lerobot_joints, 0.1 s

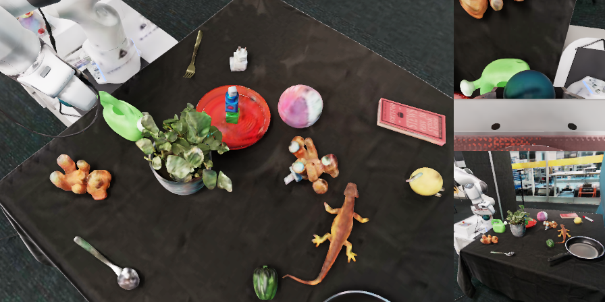R joints -5 -43 -41 -152 -13 109 -81, 239 -228 166, 3 25 -97, -99 -11 -6, 62. Camera 784 -331 758, -30 33 -89, 75 67 0
{"j1.pos": -5.4, "j2.pos": -42.6, "j3.pos": -40.7, "j4.pos": -151.7, "j5.pos": -13.1, "j6.pos": 108.5, "j7.pos": -81.4, "grip.pos": 78}

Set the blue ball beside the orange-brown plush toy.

{"j1.pos": -3.7, "j2.pos": -29.4, "j3.pos": -48.8, "j4.pos": -153.9, "j5.pos": -15.7, "j6.pos": 122.5, "j7.pos": -85.5, "grip.pos": 27}
